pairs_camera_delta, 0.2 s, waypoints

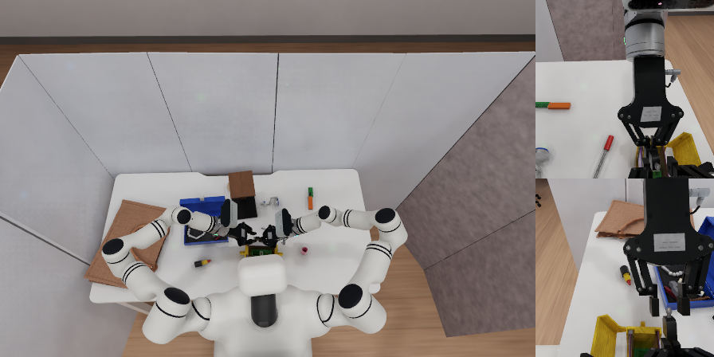R -24 241 1272, -72 35 60, -3 -88 48, 4. L -57 225 1240, 69 33 64, 4 87 -49, 25. Camera 1395, 2 -49 -87

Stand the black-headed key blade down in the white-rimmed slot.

R: position x=+0 y=+0 z=+0 rotation rx=-0.1 ry=+0.1 rz=+0.1 grip=-4 | L: position x=+10 y=+5 z=+10 rotation rx=+0.1 ry=-0.2 rz=+0.0 grip=-1
